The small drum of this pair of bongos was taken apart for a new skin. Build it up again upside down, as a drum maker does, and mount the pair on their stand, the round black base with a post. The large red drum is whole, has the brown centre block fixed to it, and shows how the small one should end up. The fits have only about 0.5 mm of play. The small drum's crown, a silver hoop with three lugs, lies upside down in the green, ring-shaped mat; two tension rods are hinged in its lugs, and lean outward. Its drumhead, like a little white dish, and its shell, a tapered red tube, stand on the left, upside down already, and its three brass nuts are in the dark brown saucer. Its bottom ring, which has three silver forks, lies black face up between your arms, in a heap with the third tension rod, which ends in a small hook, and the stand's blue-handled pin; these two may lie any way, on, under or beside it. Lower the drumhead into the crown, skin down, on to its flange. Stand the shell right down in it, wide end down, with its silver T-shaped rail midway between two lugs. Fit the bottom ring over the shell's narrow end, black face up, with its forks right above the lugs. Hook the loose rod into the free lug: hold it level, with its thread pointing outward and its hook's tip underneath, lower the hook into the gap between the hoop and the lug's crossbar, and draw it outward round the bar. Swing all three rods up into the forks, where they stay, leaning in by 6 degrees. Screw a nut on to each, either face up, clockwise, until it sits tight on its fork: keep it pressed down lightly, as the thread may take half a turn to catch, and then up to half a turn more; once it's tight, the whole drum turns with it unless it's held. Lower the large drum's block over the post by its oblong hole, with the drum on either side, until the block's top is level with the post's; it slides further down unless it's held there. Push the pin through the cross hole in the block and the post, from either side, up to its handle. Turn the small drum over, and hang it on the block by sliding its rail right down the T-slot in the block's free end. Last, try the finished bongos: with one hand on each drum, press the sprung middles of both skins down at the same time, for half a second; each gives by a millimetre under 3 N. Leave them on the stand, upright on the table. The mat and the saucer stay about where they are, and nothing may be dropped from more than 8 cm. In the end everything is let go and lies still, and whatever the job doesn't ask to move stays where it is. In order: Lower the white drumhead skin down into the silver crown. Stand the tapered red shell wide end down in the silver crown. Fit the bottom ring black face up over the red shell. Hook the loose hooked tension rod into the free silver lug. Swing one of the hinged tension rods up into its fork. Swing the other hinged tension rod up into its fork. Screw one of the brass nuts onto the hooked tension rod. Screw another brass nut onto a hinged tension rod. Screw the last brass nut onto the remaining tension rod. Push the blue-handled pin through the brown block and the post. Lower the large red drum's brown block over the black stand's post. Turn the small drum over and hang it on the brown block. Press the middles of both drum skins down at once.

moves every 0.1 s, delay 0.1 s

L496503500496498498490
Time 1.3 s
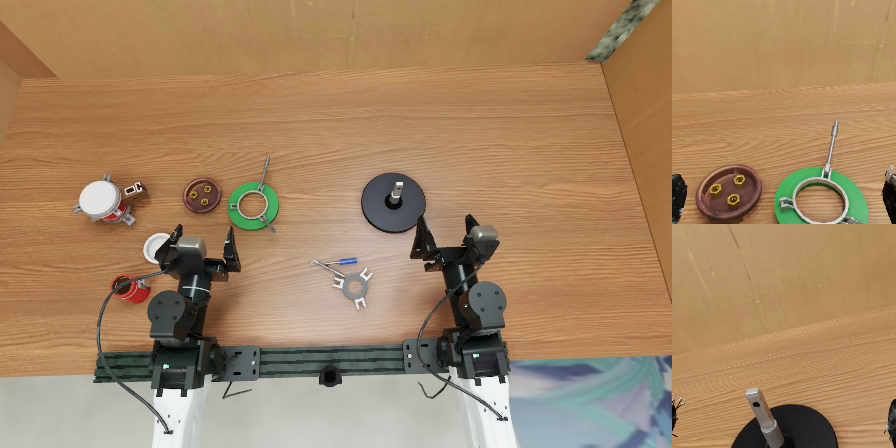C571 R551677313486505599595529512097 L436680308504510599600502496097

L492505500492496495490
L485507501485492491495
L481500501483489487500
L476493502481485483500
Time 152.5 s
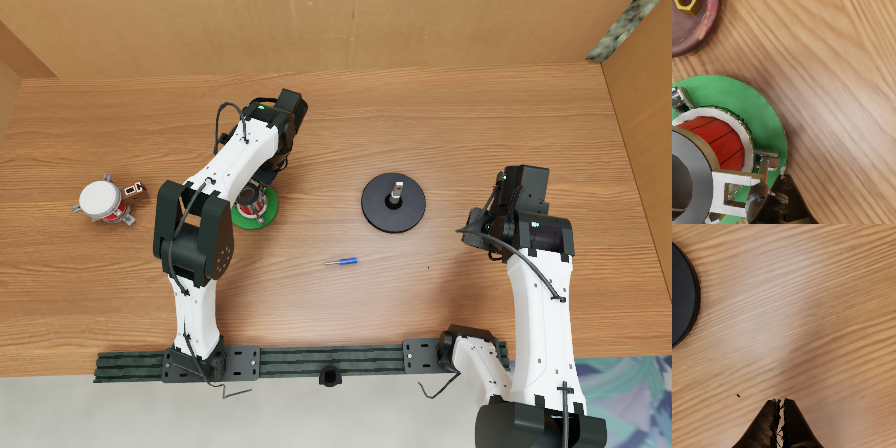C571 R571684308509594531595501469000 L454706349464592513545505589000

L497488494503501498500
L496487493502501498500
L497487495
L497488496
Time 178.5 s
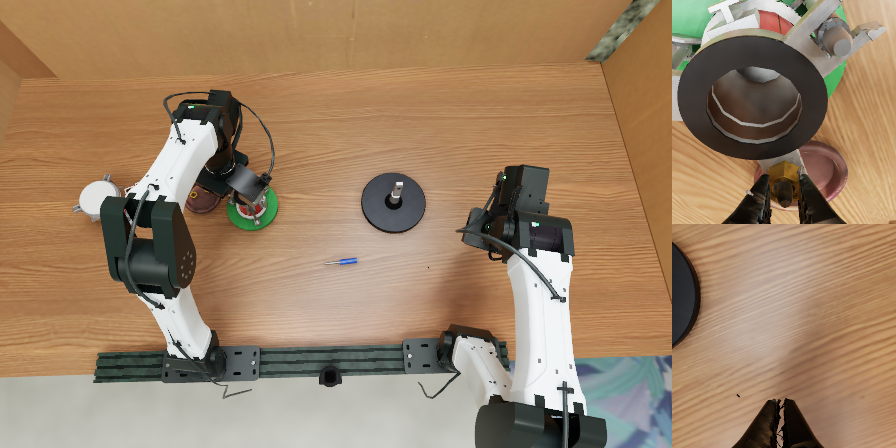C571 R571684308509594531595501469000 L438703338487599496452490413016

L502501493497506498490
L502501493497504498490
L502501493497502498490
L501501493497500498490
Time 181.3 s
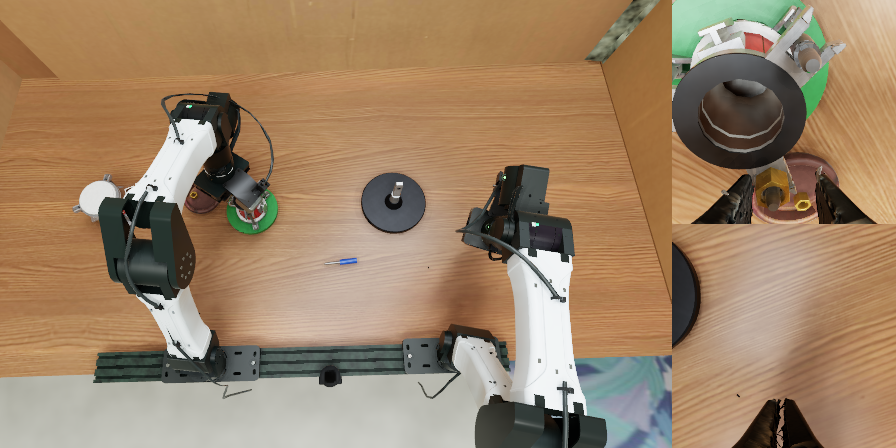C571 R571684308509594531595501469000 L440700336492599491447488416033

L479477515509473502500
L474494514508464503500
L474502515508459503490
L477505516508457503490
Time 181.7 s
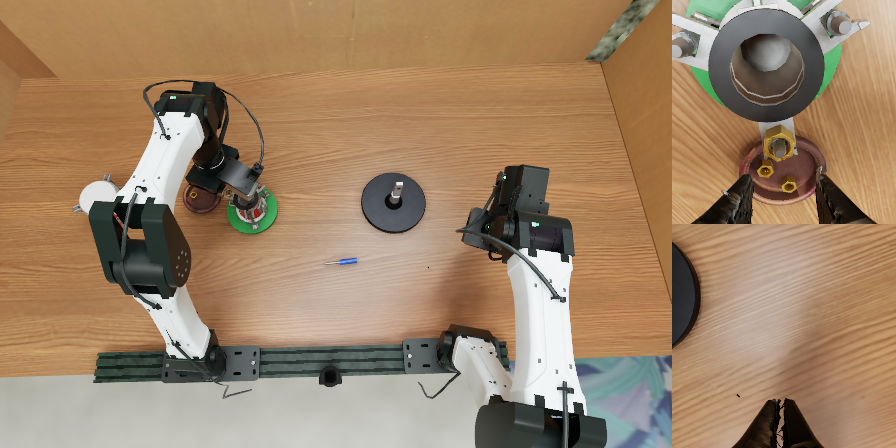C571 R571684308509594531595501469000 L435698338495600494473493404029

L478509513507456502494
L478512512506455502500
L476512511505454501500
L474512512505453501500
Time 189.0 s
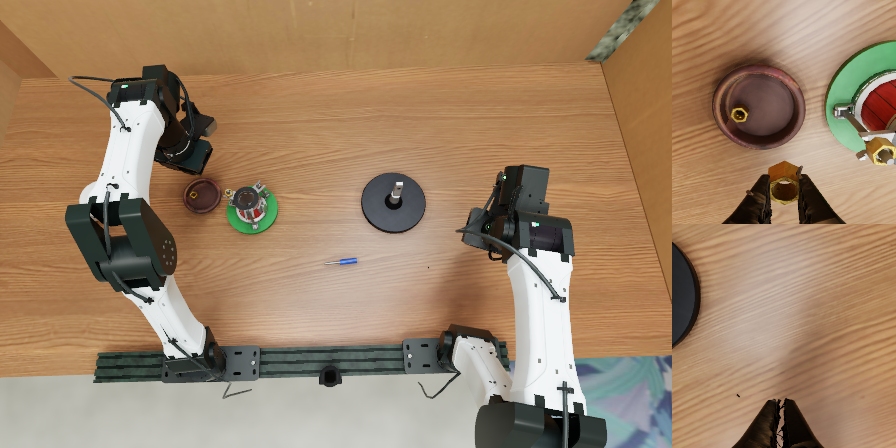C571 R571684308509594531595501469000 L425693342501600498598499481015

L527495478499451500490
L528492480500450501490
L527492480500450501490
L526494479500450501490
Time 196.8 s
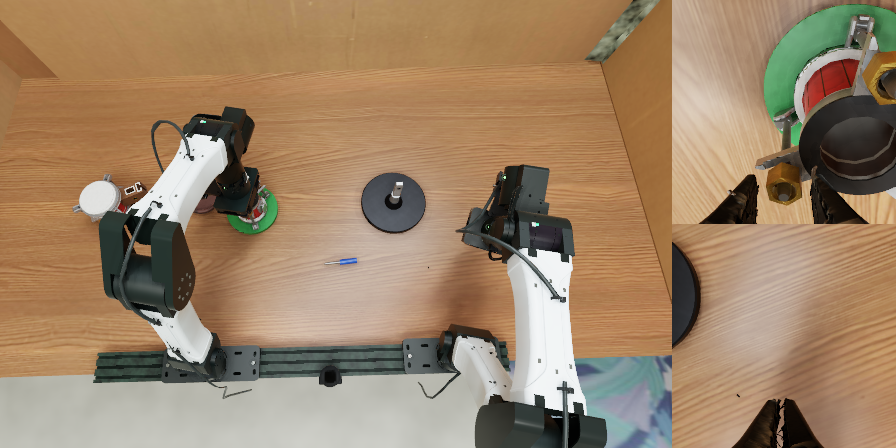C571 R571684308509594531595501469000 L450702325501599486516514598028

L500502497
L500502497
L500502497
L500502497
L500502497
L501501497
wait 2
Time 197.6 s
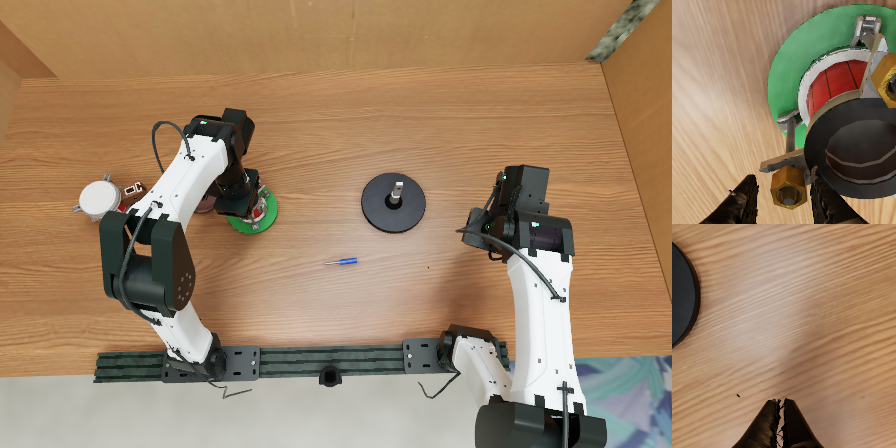C571 R571684308509594531595501469000 L450702324501599485516515598028

L500499500500500500472
L500499500500500500472
L500499500500500500484
L501499501500500500484
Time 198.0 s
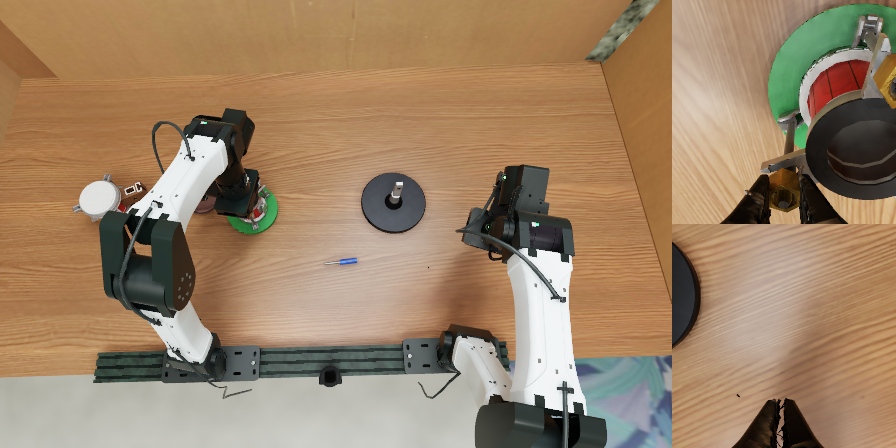C571 R571684308509594531595501469000 L450703324501599485516515598016

L500499501500500500484
hold
hold
hold
hold
hold
L501499502
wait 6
L500501501
L500503500
L500503499
L500503498
L499502498
L499502498
L500503498
L500502498
L500502498
L499502498
L499502498
L500502498
L500502498
L500502498
L500502498
L500502499499522497490
L500503499499544494490
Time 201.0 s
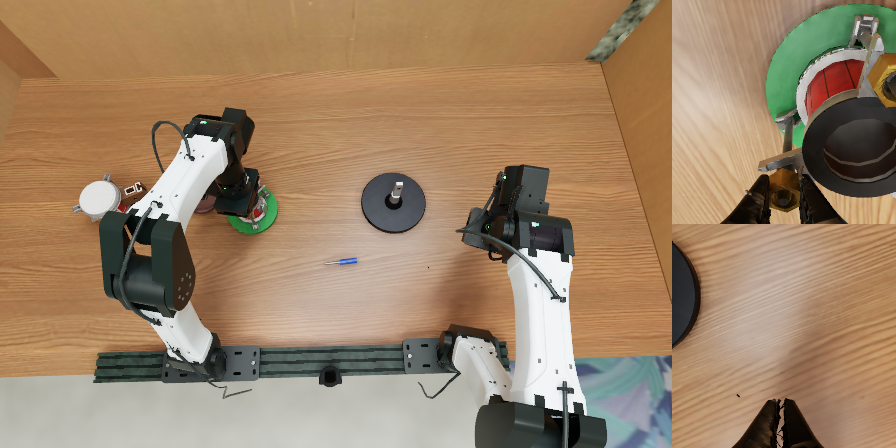C571 R571684308509594531595501469000 L450702324501599485519514597016

L500502499500562492490
L500501500501572490490
L500501500501577490490
L500501499501579489490
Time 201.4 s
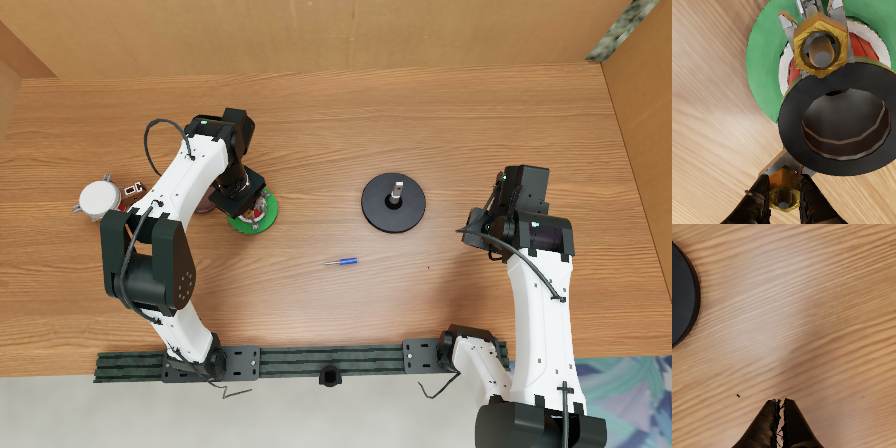C571 R571684308509594531595501469000 L450703324501599486572509569016

L500501499500580489490
L500501498500581490490
L500501499501581490490
L499501499501581490490
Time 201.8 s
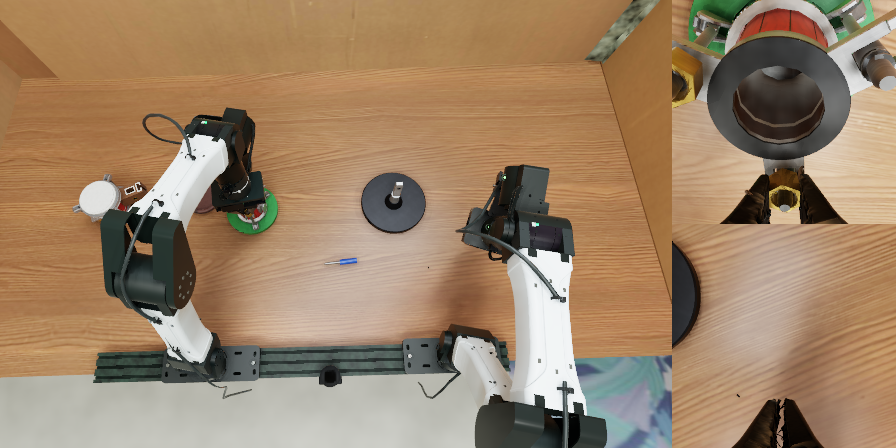C571 R571684308509594531595501469000 L450703324502599486600499501016

L498501499501582490490
L498501498501582490490
L498501498501582490490
L499500498501582490490
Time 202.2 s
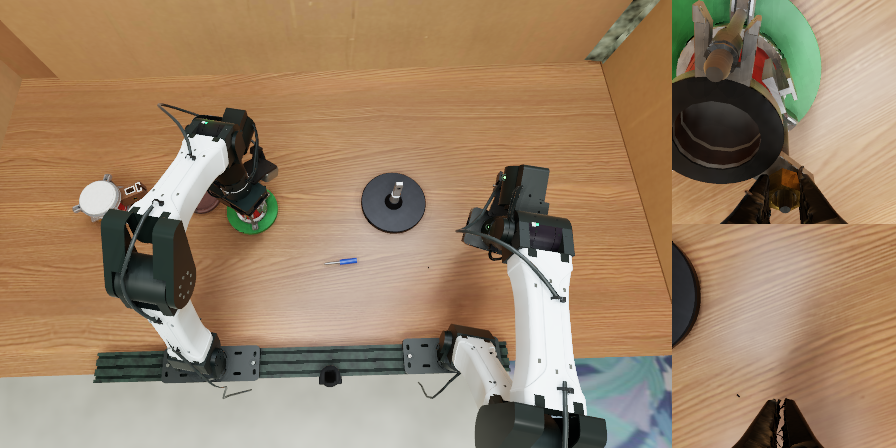C571 R571684308509594531595501469000 L450703325502599486572489432016

L498500498501582490490
L498500498501582490490
L498500498501582490490
L499501498501582490490
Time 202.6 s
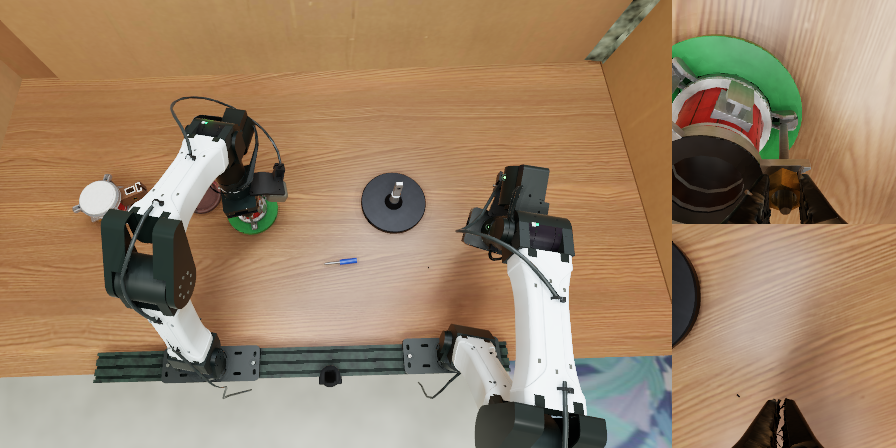C571 R571684308509594531595501469000 L450703325502599486504486401016

L499501498501560493490
L499501498500539496490
L499501499500522498490
L499501499500513499490
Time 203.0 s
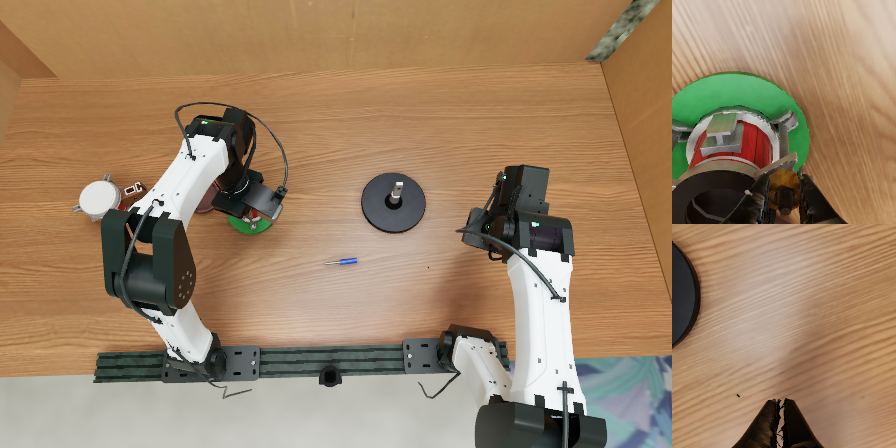C571 R571684308509594531595501469000 L450703325502599485460487409016

L499501499500509499490
L499501499500507500490
L499501499500506500490
L499501499500505500490
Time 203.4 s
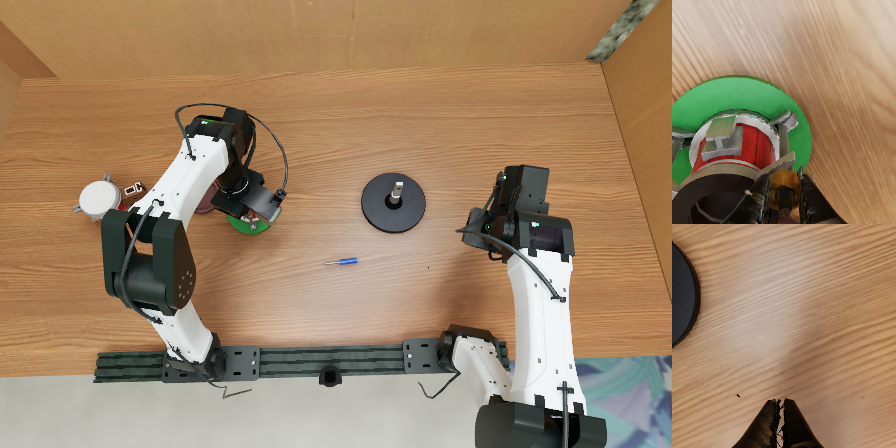C571 R571684308509594531595501469000 L450703325502599485457487411016

L498501499500504500490
L499501499500504500490
L499501499500503500490
L499500499
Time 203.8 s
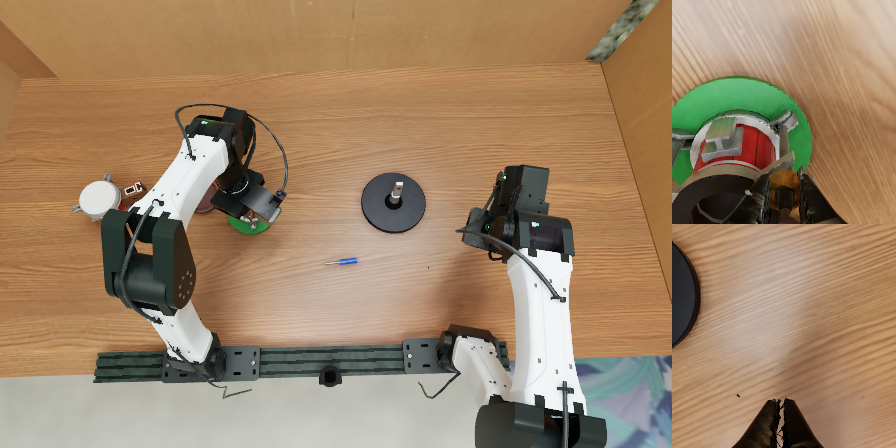C571 R571684308509594531595501469000 L450703325502599485455488412016

hold
L499500499500503500514
L499500499500502500514
L499499499500501500511
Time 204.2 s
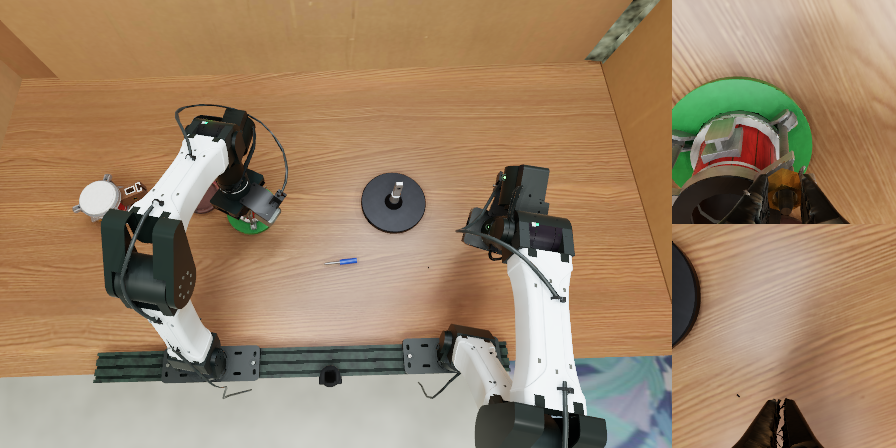C571 R571684308509594531595501469000 L450704325502599485453488413028

hold
hold
hold
L500498501500480503500
L500498501500460506500
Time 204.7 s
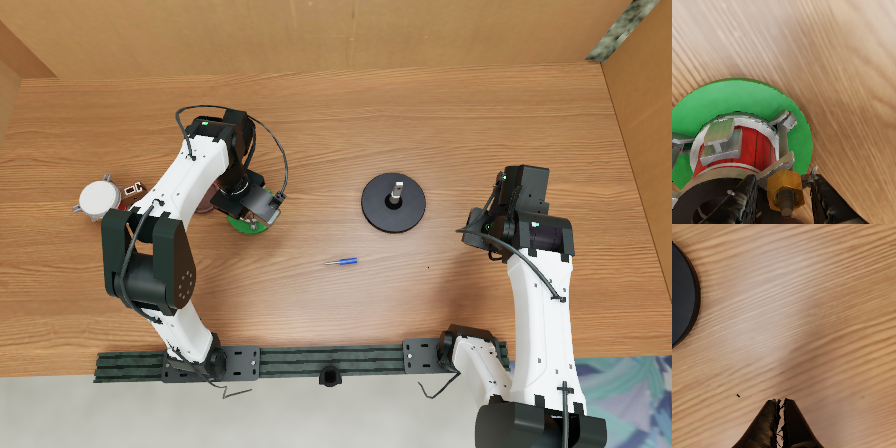C571 R571684308509594531595501469000 L450704325501599485454487412028

L501498502500443508500
L501498502500434509500
L501499502500430509500
L500498501500428510500
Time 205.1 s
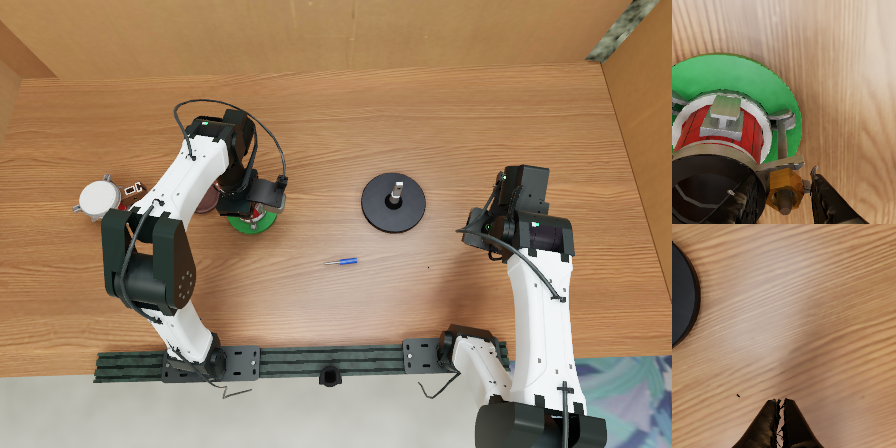C571 R571684308509594531595501469000 L450704324501599485509485401028

L500498501500447507500
L500497500500466504500
L500497500501482502500
L500497501501490501500
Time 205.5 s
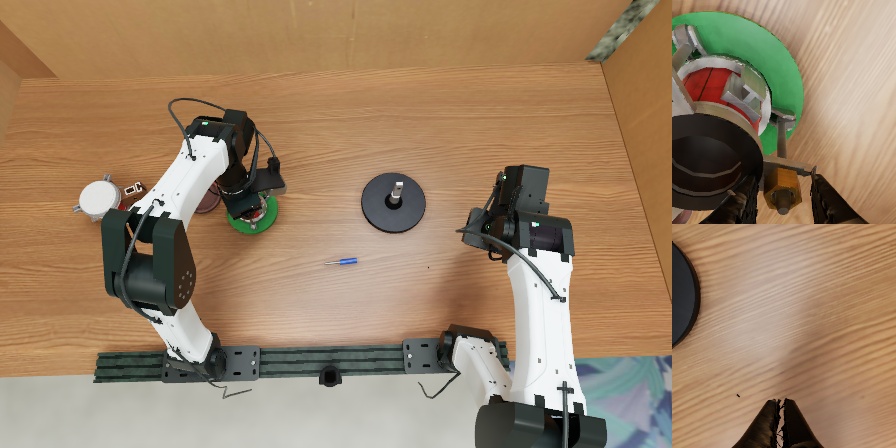C571 R571684308509594531595501469000 L450704324501599485548487413028

L500496500501494501500
L501496500501496500500
L500496501501497500500
L500496501
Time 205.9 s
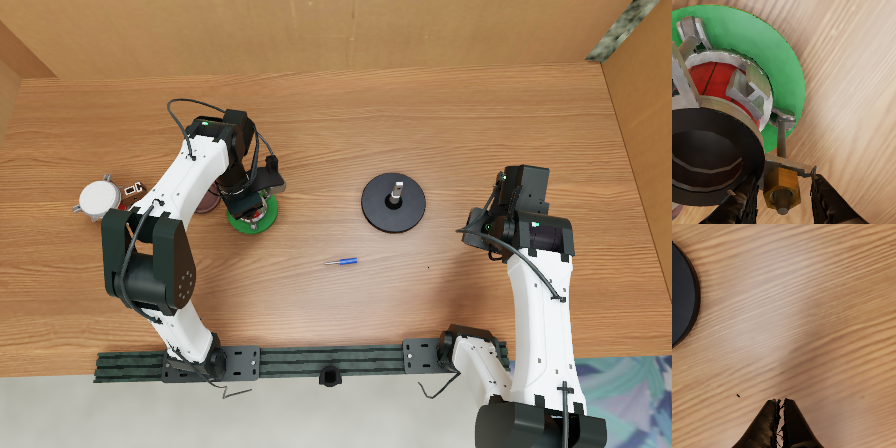C571 R571684308509594531595501469000 L450704324501599485552487416028

L501496501
L501496501
L500496501
L500497501
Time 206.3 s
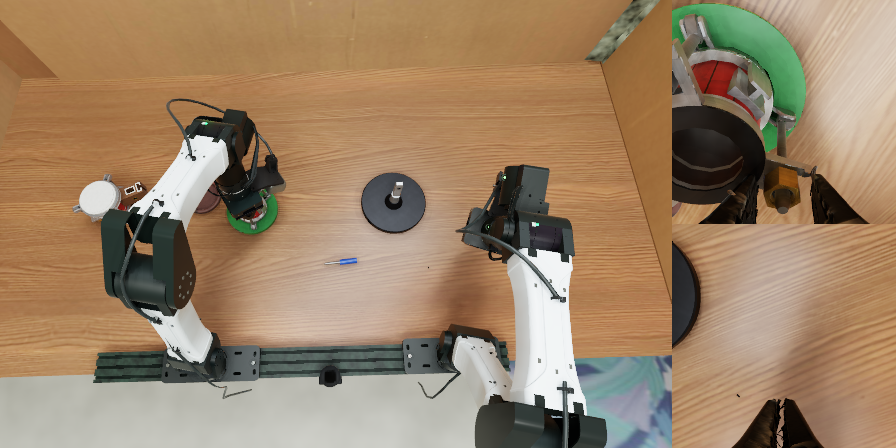C571 R571684308509594531595501469000 L450703324501599486553488416028

L501498501
hold
L500500501500501500471
L500500501500501500472
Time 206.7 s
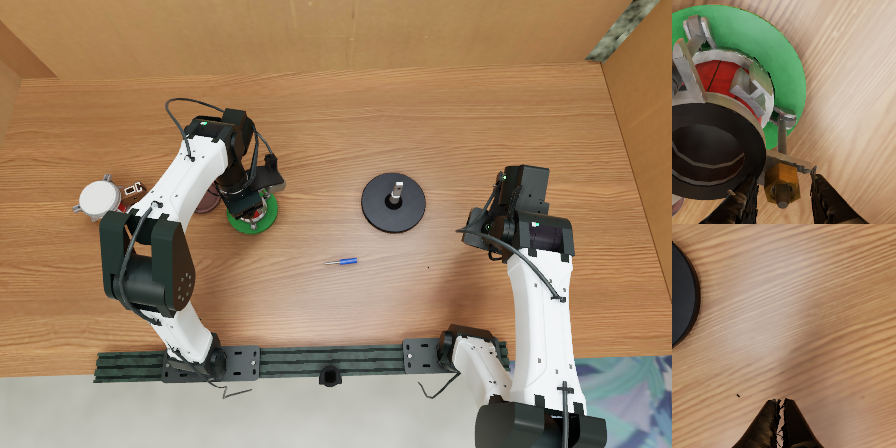C571 R571684308509594531595501469000 L450703324501599486553488416016

L500500501500500500485
L500500501500500500485
L500500501500500500485
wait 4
L500501501
hold
L500502501500512498490
L500502501500524497490
L501502500500522497490
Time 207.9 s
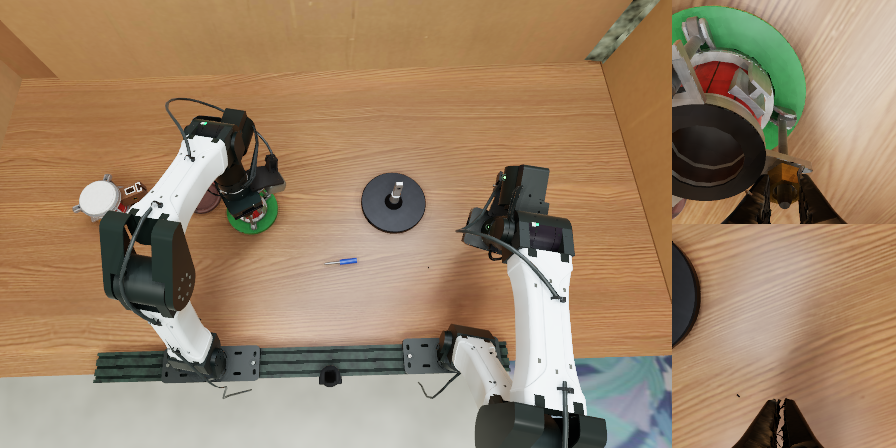C571 R571684308509594531595501469000 L450703324501599486547488412016

L501502500500516498490
L500501500500509499490
L500501500499505499490
L500502500499503500490
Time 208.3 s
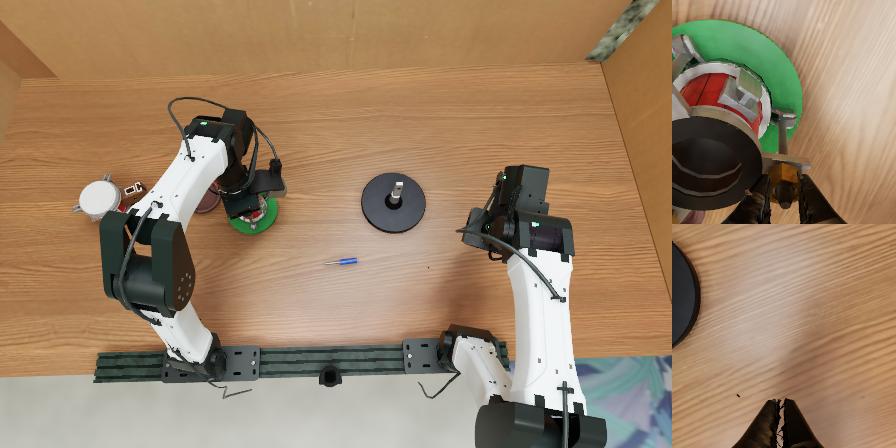C571 R571684308509594531595501469000 L450703324501599486536487408016

L501502501
hold
hold
hold
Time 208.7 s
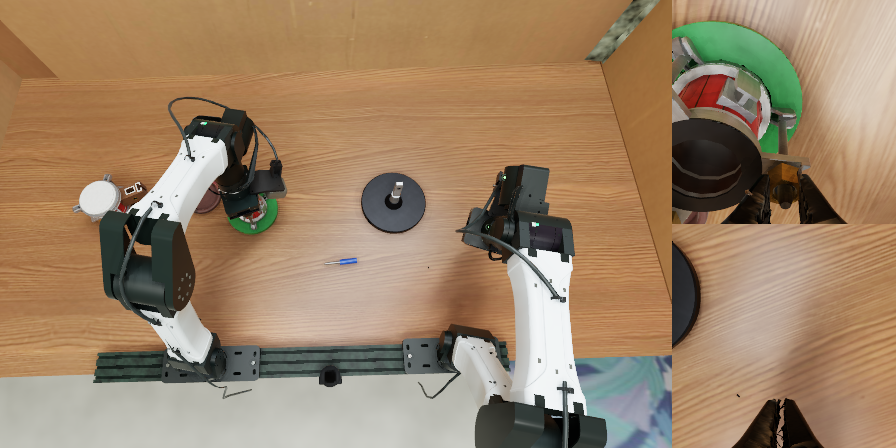C571 R571684308509594531595501469000 L450703324501599486534487407016

hold
hold
hold
hold
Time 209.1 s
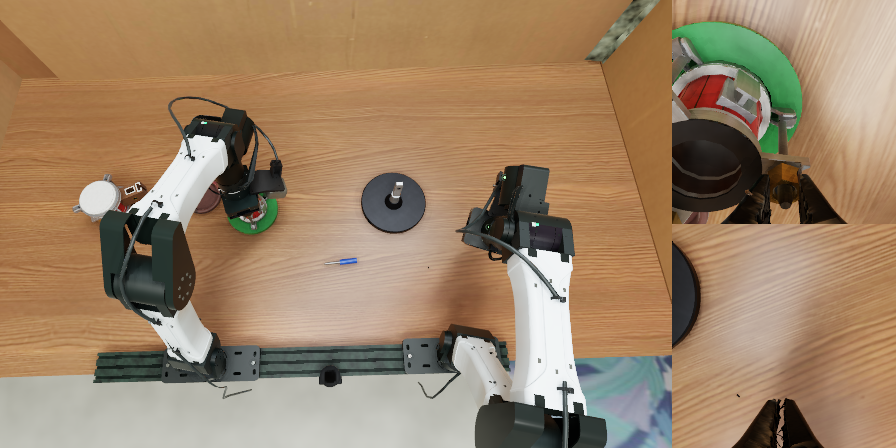C571 R571684308509594531595501469000 L450703325501599486534487407016

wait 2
L499501499500512498490
L499501499500524497490
L500501499500522497490
L500501499500515498490
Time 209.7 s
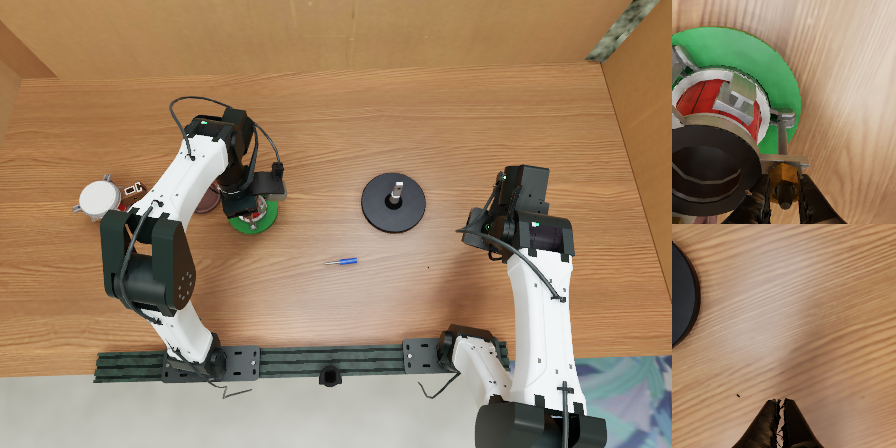C571 R571684308509594531595501469000 L449703324500599486521486403016

L502501500500508498490
L502501499500505498490
L502501500500503498490
L502501499500503498490
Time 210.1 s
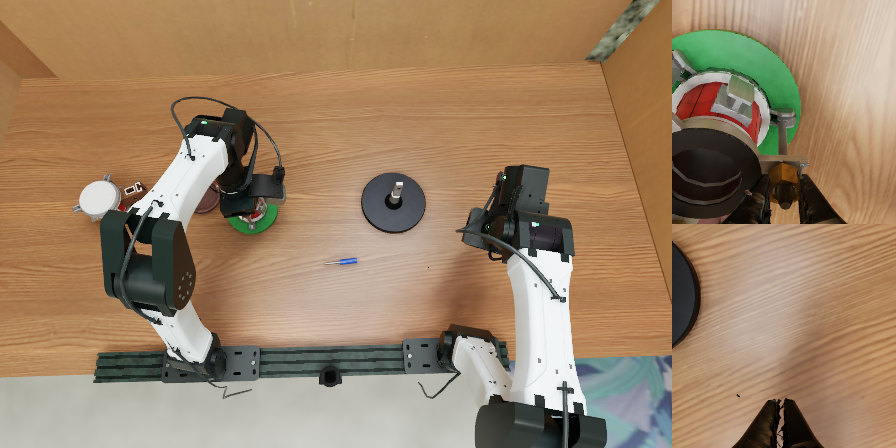C571 R571684308509594531595501469000 L449703324499599486516486402016

L502501499
L503501499
L503501499
L502501499
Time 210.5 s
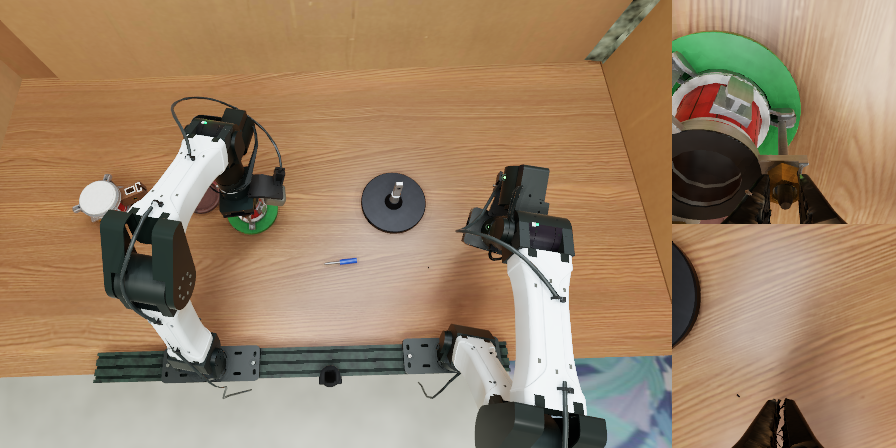C571 R571684308509594531595501469000 L449703324499599486514486402016

L502501499
L502501499
L502501499
L502501499500511497490
L502501499500523496490
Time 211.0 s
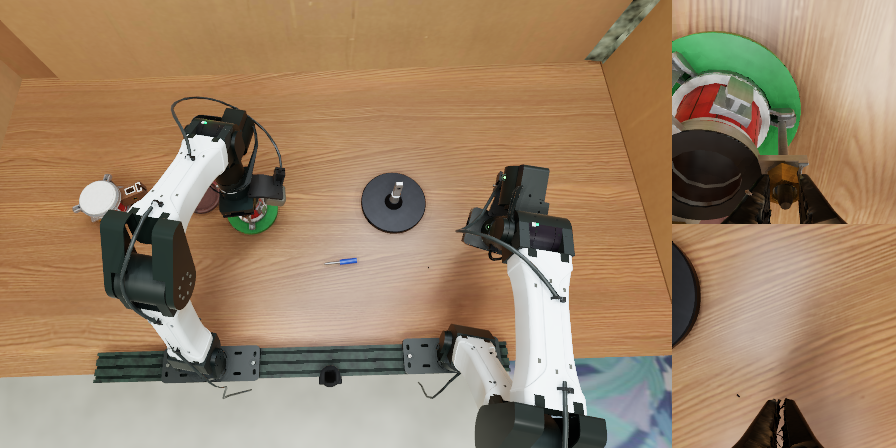C571 R571684308509594531595501469000 L449703325500599486512486402016

L502501498499521496490
L502501497499514497490
L502501497499508498490
L503501497499504498490
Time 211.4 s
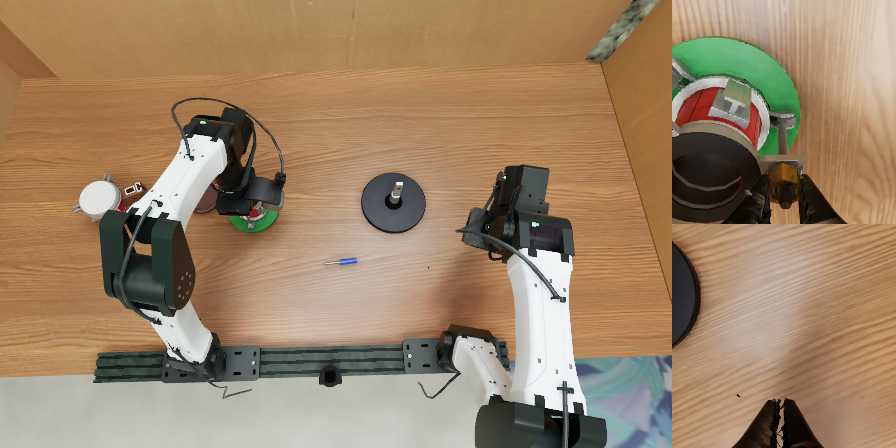C571 R571684308509594531595501469000 L448703325499599487496487401016

L503501497499503498490
L503501497
L504501497
L504501497
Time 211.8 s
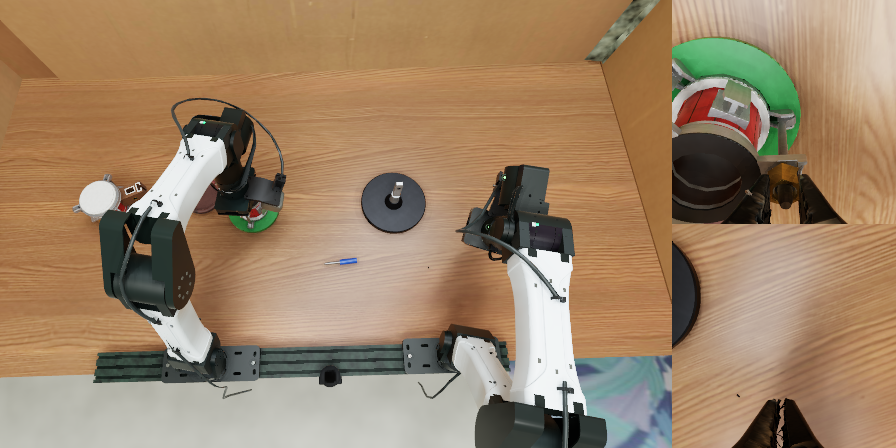C571 R571684308509594531595501469000 L448703325499599487494487401016

L504501497
L504501497
L504501497
L503501497
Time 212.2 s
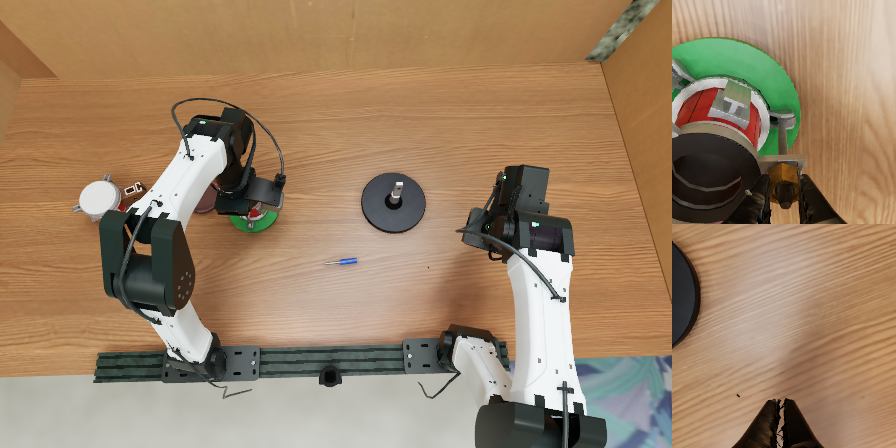C571 R571684308509594531595501469000 L448703325499599487493487401016

L503501497
L503501497499500498519
L503501497499500498519
L503501497498499499515
L496499497498498503500
L493499499500498505500
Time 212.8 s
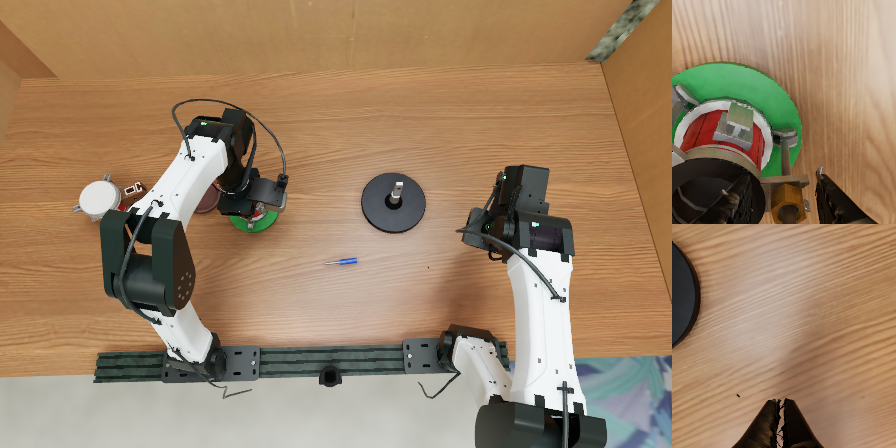C571 R571684308509594531595501469000 L451704325505599486491487401033

L492499500500498505500
L493483504502498505500
L494467509505498503500
L486462520510499502500
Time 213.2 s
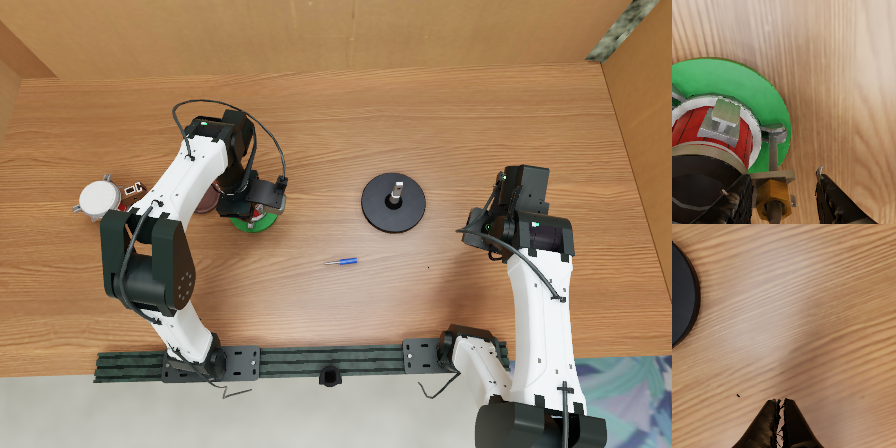C571 R571684308509594531595501469000 L450701323503599483491483402033

L477463525512499502500
L456487525510501503500
L439508529509502504500
L431516535511504504490
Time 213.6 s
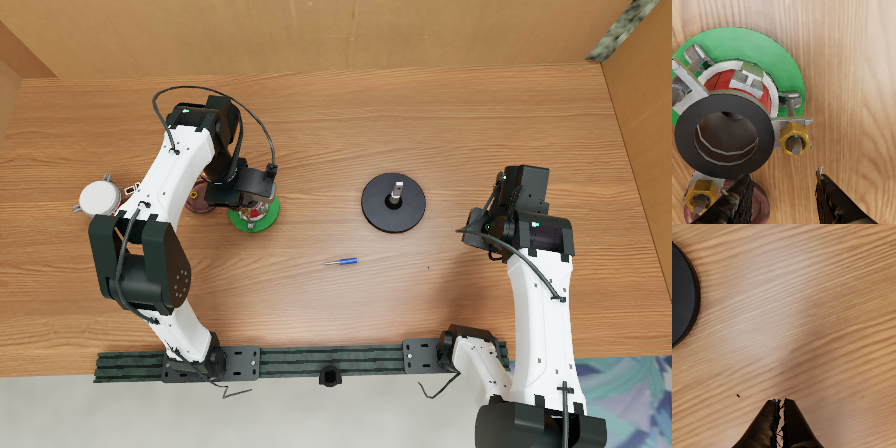C571 R571684308509594531595501469000 L441697331503600492494493400033

L429521535510506505490
L436524528507507504494
L442524522505508503500
L453523518504507503500
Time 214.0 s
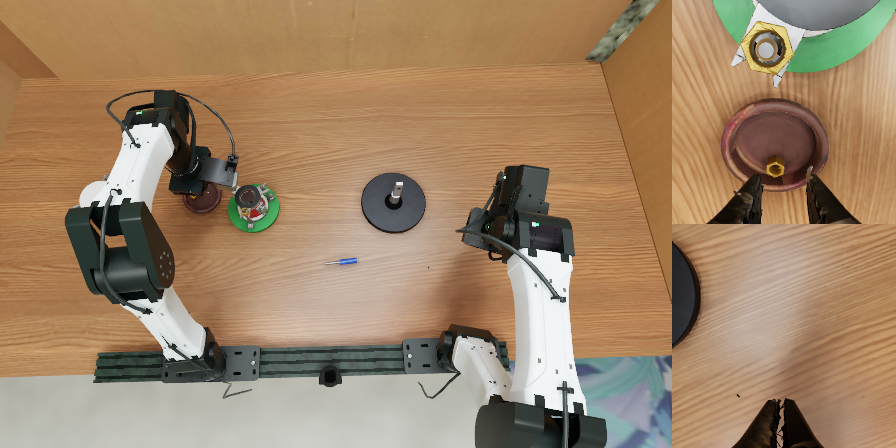C571 R571684308509594531595501469000 L420705341500600502492502400024

L461521518505506503500
L475519513504505502500
L484519507502504502500
L491514501
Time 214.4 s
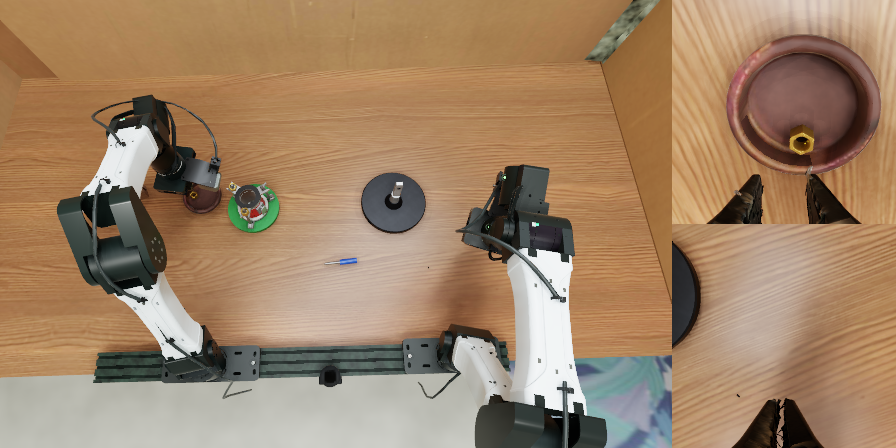C571 R571684308509594531595501469000 L412712346499600508487507401024

L494510497
L494506497
L493504498
L493504498
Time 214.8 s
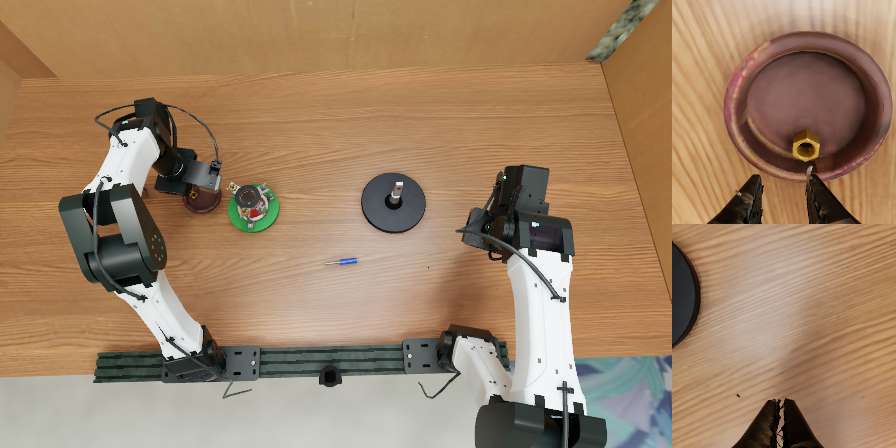C571 R571684308509594531595501469000 L412714346499600507486507401024

L493504499
L494503499
L495502499
L497501499
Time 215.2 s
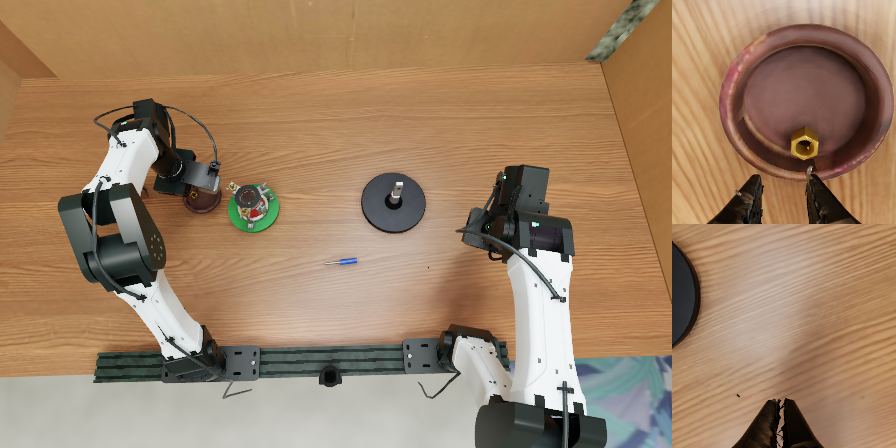C571 R571684308509594531595501469000 L411714345499600506486506401024

L498501499
hold
hold
hold
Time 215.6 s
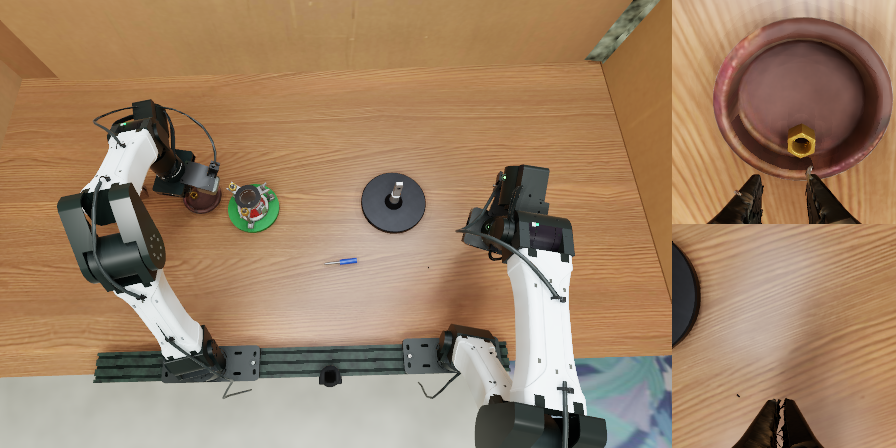C571 R571684308509594531595501469000 L410715345498600506486506401024

hold
L500499501
L500500501500502500500
L500505500499502499500
L501511498497502499500
L501514497496501499500
L502514497496501499500
L502511498497500499500
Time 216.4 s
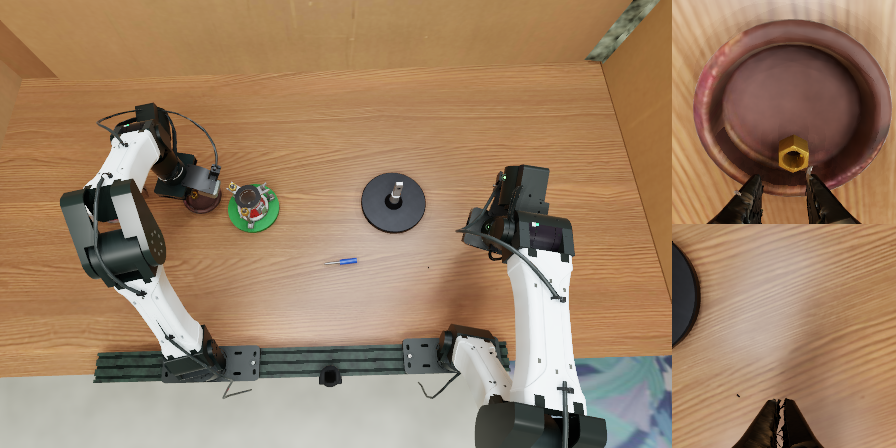C571 R571684308509594531595501469000 L411719344499600502484502401024

L502509499
L502507499498500499500
L502506498
L502504499
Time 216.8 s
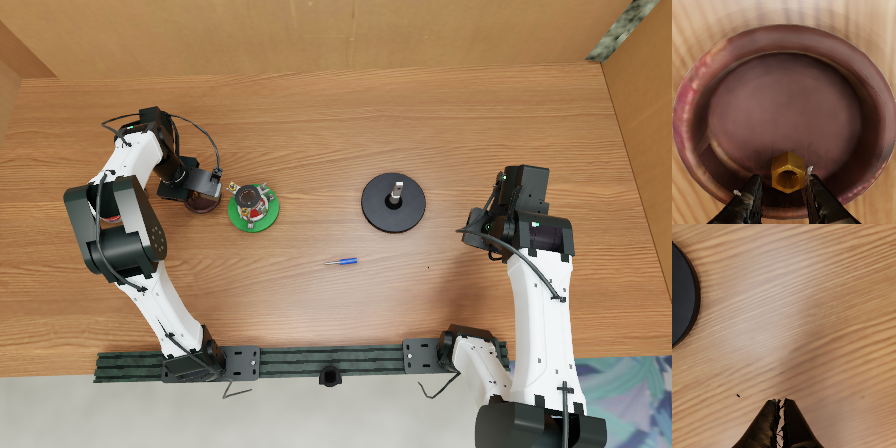C571 R571684308509594531595501469000 L411722343500600500484500401024

hold
hold
hold
L501500500500500499476
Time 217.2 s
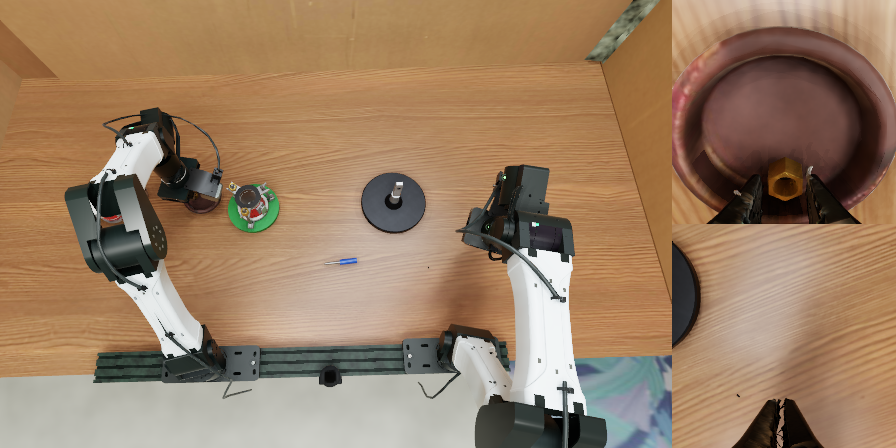C571 R571684308509594531595501469000 L411722343500600499484499401024

L501500500500500499476
L501500500500500499485
L501500500500500499485
L501500500500500499485
L504482507503501500490
L507464513505503501490
